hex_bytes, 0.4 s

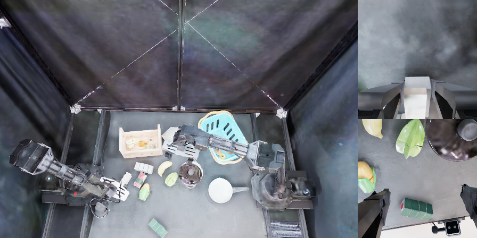R 14 1046 296, -6 98 -20, 96 0 -28, 62. L -261 1230 227, 13 96 24, -88 0 47, 33. Camera 1248, 1 90 43, 100 -2 0

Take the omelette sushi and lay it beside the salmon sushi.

800800800800800800018800800800800800800000
